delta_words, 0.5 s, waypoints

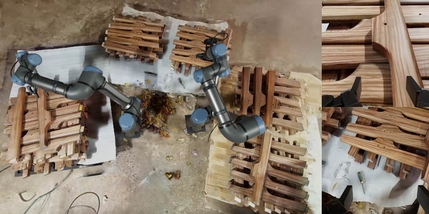R 318 1126 830, -6 87 49, 100 1 10, 88. L -870 1240 564, 17 72 -67, -97 0 -25, 64. Camera 1612, 0 93 36, 100 0 0

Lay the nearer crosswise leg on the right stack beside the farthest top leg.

L left 34 down 19 near 56 tipaway 0 open 23
